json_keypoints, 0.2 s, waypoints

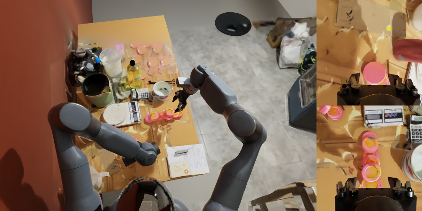R 602 -82 115, -7 35 -93, 98 20 0, 69. L 369 142 42, 37 35 -86, 72 49 50, 63. Camera 16 -27 1146, 49 3 -87, 7 -100 1
{"right": {"points": [611.2, -124.0, 226.8, 558.7, -91.3, 114.8, 645.7, -73.1, 114.6]}, "left": {"points": [324.9, 101.0, 145.9, 398.6, 162.4, 62.9, 339.3, 122.3, 21.6]}}

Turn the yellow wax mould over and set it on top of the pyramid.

{"right": {"points": [610.3, -123.8, 226.7, 557.6, -90.8, 114.5, 646.3, -73.0, 114.6]}, "left": {"points": [331.4, 105.9, 133.5, 403.4, 167.8, 49.9, 346.4, 128.0, 9.9]}}
